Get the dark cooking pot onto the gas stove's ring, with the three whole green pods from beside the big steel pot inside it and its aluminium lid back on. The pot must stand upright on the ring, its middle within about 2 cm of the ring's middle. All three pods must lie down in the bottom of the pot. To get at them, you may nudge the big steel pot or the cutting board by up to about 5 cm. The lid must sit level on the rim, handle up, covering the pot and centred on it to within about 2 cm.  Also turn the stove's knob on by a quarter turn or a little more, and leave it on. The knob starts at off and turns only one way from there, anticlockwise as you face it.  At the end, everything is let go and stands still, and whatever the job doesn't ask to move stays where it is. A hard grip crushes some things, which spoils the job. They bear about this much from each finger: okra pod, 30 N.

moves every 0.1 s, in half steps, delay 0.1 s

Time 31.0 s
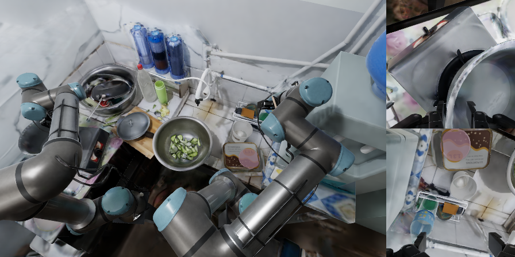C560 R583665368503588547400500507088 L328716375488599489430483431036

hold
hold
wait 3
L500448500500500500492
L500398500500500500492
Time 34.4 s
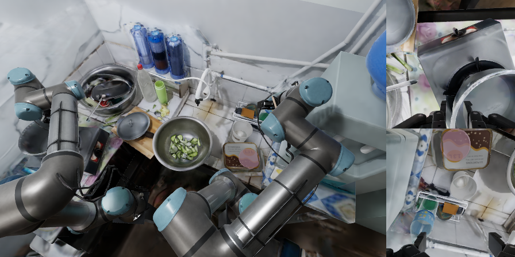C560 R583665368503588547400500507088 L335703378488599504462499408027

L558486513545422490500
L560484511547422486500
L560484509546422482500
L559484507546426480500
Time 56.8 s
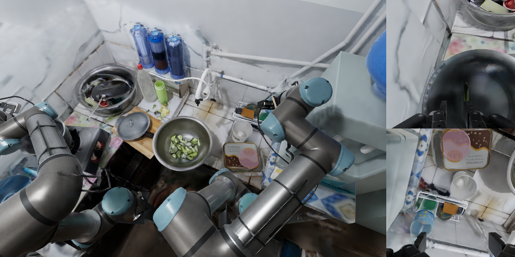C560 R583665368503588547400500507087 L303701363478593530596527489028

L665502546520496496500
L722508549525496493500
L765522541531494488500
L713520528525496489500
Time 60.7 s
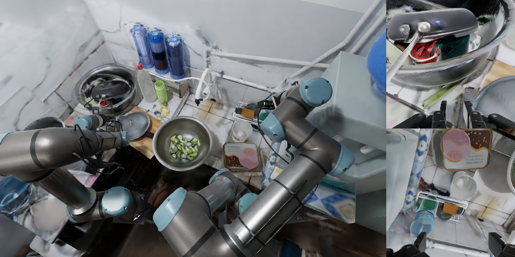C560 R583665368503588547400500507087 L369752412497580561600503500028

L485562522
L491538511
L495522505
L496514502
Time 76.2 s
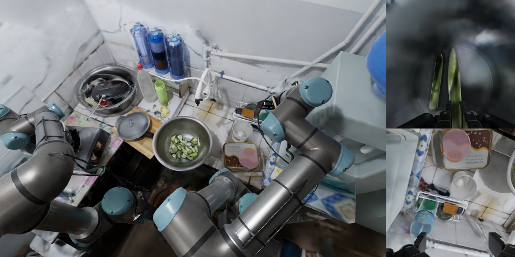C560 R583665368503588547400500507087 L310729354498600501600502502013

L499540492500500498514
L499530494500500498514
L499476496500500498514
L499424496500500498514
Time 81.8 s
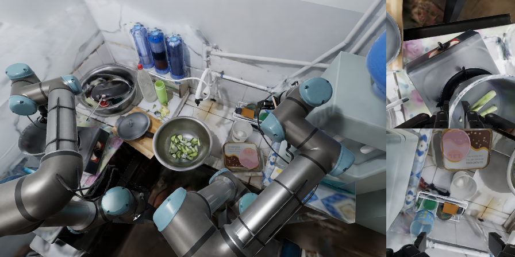C560 R583665368503588547400500507087 L338700372491599490435486425020

L543492519487596496500
L540494517489592495500
L538494515489586495500
L538494515490582497500
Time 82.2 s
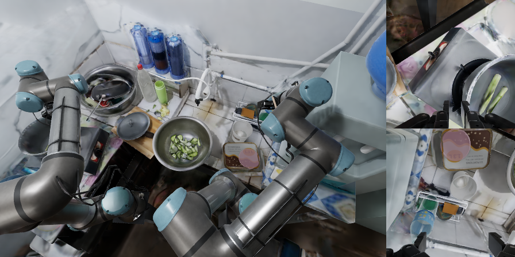C560 R583665368503588547400500507087 L343700375489599489411485457020

L534494514490576497500
L532494512492570497500
L530494510492564497500
L525494509492556497500
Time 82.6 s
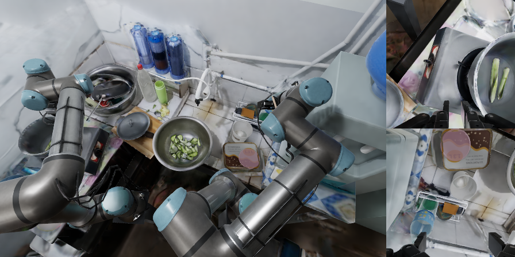C560 R583665368503588547400500507087 L347700376487598488402485487020

L523494507494548499500
L519494506494540499500
L515494504496532499500
L510494503498522498500
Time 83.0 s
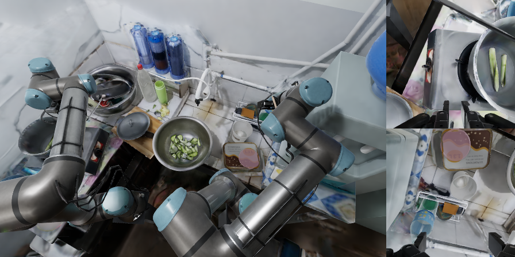C560 R583665368503588547400500507087 L350699377485598488401486507020

L508494501498514500500
L506494501500508500500
L504494499
L502496500
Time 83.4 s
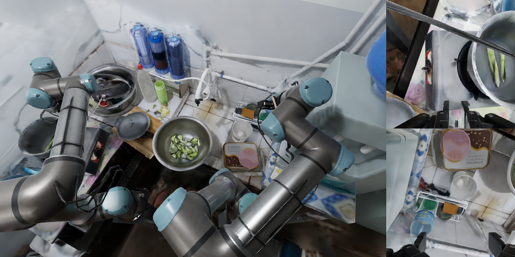C560 R583665368503588547400500507087 L350699378485598488402487513020

L502496500
hold
hold
L501514508496508502500
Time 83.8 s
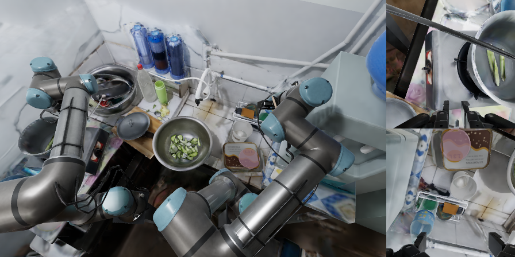C560 R583665368503588547400500507087 L351699377485598488402486514020

L505556526485528512500
L512612551471560524500
L526670577450594537500
L544714595434626549500
L540676578443604541500
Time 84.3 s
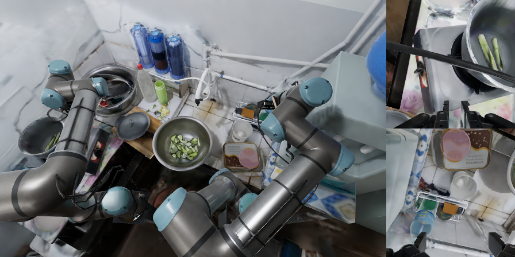C560 R583665368503588547400500507087 L352712384470594482412480542020

L552684578435618546500
L564676575430624553500
L574670573427630558500
L577650565428624555500
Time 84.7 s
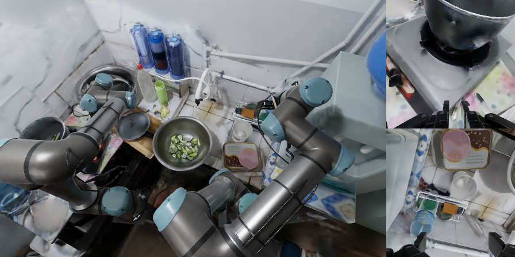C560 R583665368503588547400500507087 L359734394442579481449482584020

L565614550443600547500
L546574532460568533500
L527544519476540519500
L513526508487520510500
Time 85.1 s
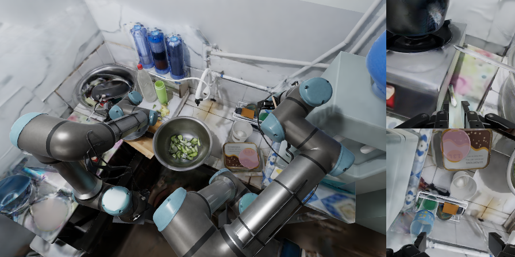C560 R583665368503588547400500507087 L366747400423563492488497599020

L506516503493510505500
L502510502496504502500
L500508500
L500506500
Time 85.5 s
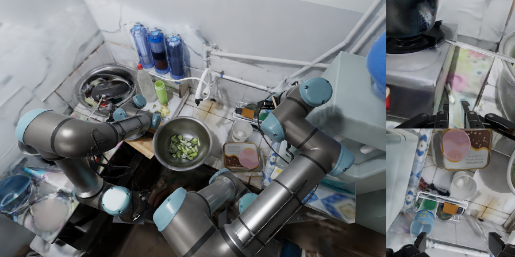C560 R583665368503588547400500507087 L367748400422562494492499600020

L500504498
hold
hold
hold
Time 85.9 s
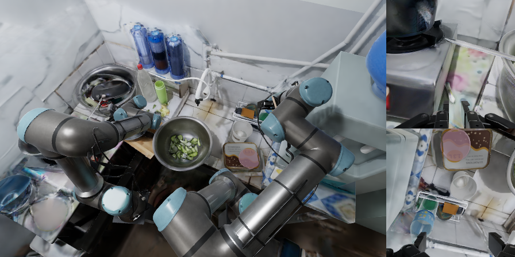C560 R583665368503588547400500507087 L367749400421561494492500600020

hold
L490506499499496504500
L480512499499492508500
L469518498498488512500
L464522499498486514500
L460524499496486517500
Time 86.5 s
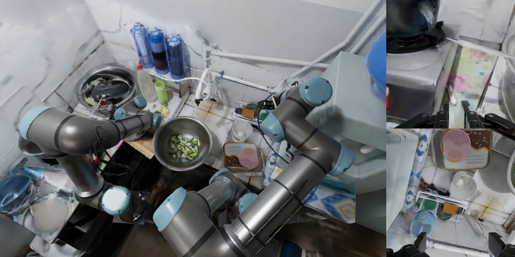C560 R583665368503588547400500507087 L365750400420559490488500599020

L464522499498488514500
L464524499498486512500
L464524499496486513500
L464526499495484511500
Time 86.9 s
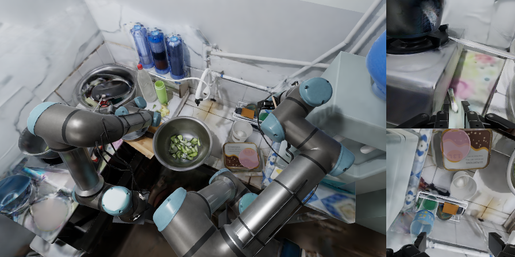C560 R583665368503588547400500507087 L360753399417554485483501598020

L464526499495484511500
L464526499495484511500
L472520500497488508500
L476520501497488504500
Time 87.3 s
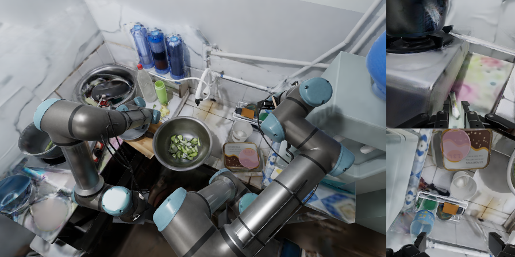C560 R583665368503588547400500507087 L356756399416549478476502597020

L480520501496490501500
L480520501496490499500
L482520498496490497500
L482520498496490497500
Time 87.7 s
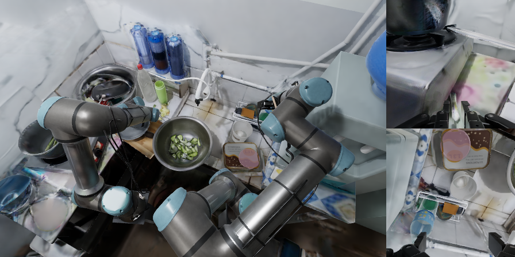C560 R583665368503588547400500507087 L354759399417549474472503596020

L484520498496490497500
L488514500498492498500
L490514499498494498500
L492514501499496496500
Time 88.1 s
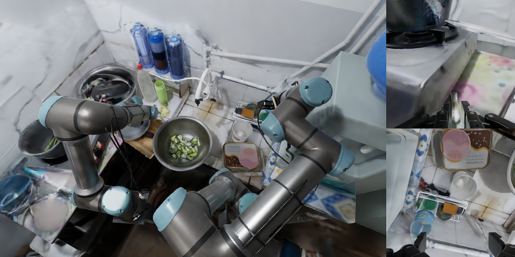C560 R583665368503588547400500507087 L352761399418549470468505595020

L492514501499496496500
L494514501
L494512501499496496500
L494512501
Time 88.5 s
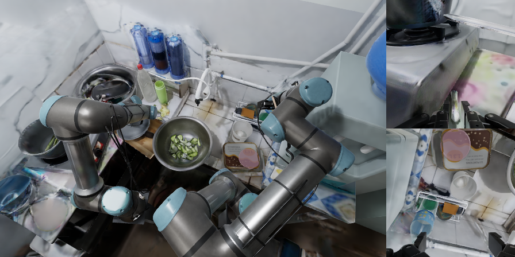C560 R583665368503588547400500507087 L351762399420550469467506594020

L494510501
L494510501498498498500
L496508501
L496508501500498498500
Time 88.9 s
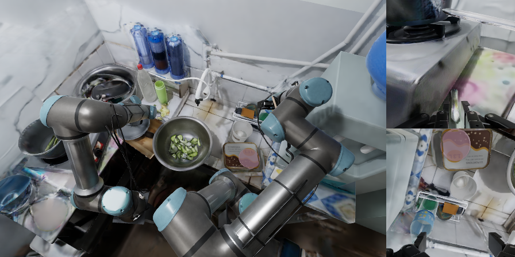C560 R583665368503588547400500507087 L351764398420551467466507594020

L496508502
L496508502
L496508502500498498500
L496508502
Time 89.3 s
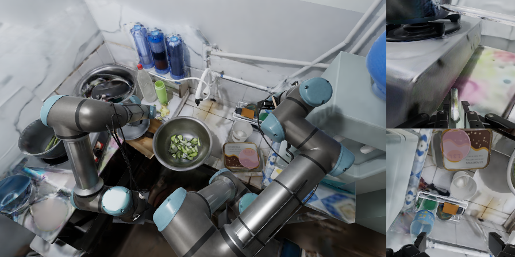C560 R583665368503588547400500507087 L351765398421551467465507594020

L498508502
L498508502499498496500
L498508502
L498508502
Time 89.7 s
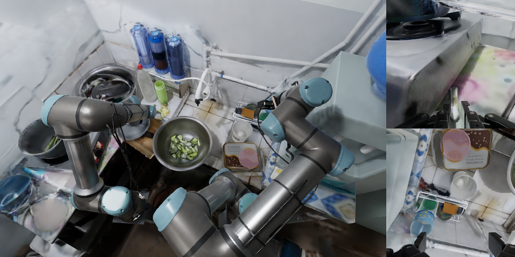C560 R583665368503588547400500507087 L350766399422552466465508593020

L498506502
L498504500
hold
hold
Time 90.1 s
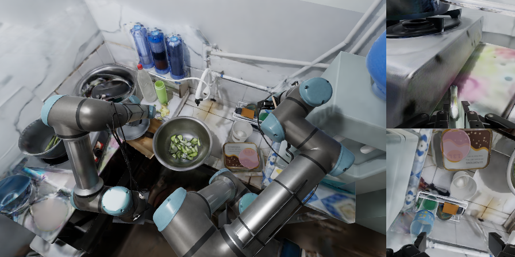C560 R583665368503588547400500507087 L350766399422553466464508593020

hold
L498502500
L496504501
L496504501
L498502500
L498500500500500500487
L500500500500500500487
